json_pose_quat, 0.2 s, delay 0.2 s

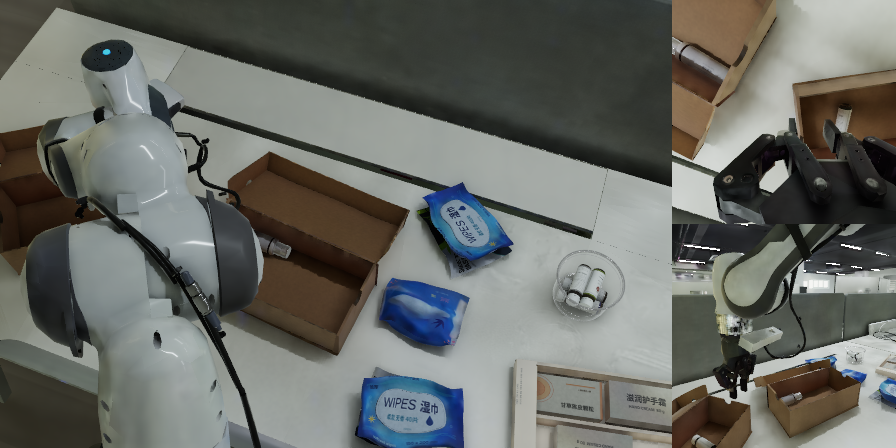R 563 386 135, 1 2 -100, -45 89 1, 32. Camera -11 -160 1253, 47 17 -86, 34 -94 0
{"arm": {"position": [0.563, 0.386, 0.135], "rotation": [0.007, -0.231, 0.973, 0.006], "gripper": 0.032}}

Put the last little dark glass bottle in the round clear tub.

{"arm": {"position": [0.567, 0.450, 0.124], "rotation": [0.001, -0.224, 0.975, 0.002], "gripper": 0.033}}
